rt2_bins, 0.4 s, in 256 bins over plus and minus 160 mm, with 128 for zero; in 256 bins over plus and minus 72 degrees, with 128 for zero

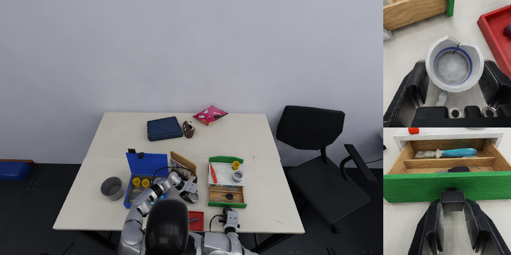R 194 -240 29, 93 -6 -36, -7 -100 0, 26. L 260 -77 27, -28 -64 -71, -91 41 -1, 52. Camera -116 -47 1008, 66 -2 -75, -1 -100 1

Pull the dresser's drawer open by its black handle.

0 102 129 128 128 129 128 209 128 128 128 128 128 128 135
